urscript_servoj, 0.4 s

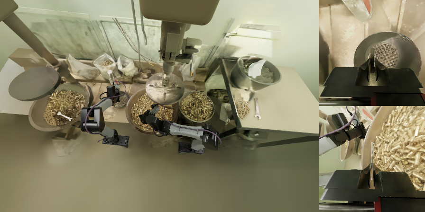R joints 76 88 57 6 29 62, 167 115 197, 67 65 -37, 25 -66 -71, 5. L joints 9 88 46 -4 -6 9, 368 398 66, 66 21 -72, 11 -98 -19, 13. Camera -119 -14 939, 46 0 -89, 9 -99 5
servoj([1.3303, 1.5418, 1.0035, 0.0994, 0.5146, 1.0892]) # right
rq_move(240) # right
servoj([0.1510, 1.5364, 0.7967, -0.0628, -0.1091, 0.1573]) # left
rq_move(217) # left

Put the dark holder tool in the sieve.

servoj([1.2926, 1.6182, 1.0727, 0.2165, 0.4547, 1.0397]) # right
rq_move(255) # right
servoj([0.1469, 1.5891, 0.7432, 0.0347, -0.1324, 0.1621]) # left
rq_move(255) # left
